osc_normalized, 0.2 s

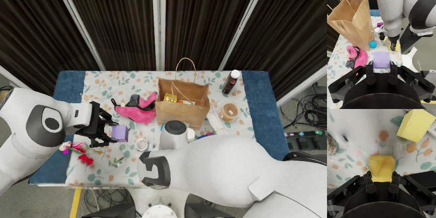R 247 -33 21, -33 10 -94, -28 -96 0, 57. L 365 153 230, 0 -56 -83, -100 -2 1, 45. Camera 181 -35 883, 39 1 -92, 0 -100 -1

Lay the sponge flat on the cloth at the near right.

[0.022, -0.038, 0.093, 0.000, 0.000, 0.000, 0.04, 0.000, 0.000, 0.000, 0.000, 0.000, 0.000, 0.40]
